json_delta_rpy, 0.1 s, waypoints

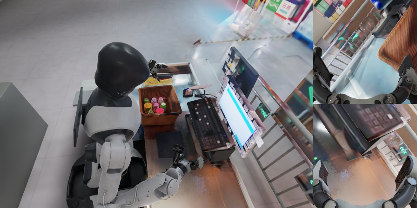R 401 -233 243, 77 56 -29, 62 -60 50, 121. L 376 479 276, 77 -63 -10, -55 -59 -60, 121. Camera 123 -588 1138, 12 65 -75, 99 -17 0

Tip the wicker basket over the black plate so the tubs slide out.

{"right": {"position": {"x": -5.6, "y": 43.3, "z": -6.2}, "rotation": {"roll": -2.1, "pitch": -4.2, "yaw": 5.3}}, "left": {"position": {"x": 3.1, "y": 4.3, "z": -4.7}, "rotation": {"roll": 5.0, "pitch": -2.9, "yaw": -3.5}}}
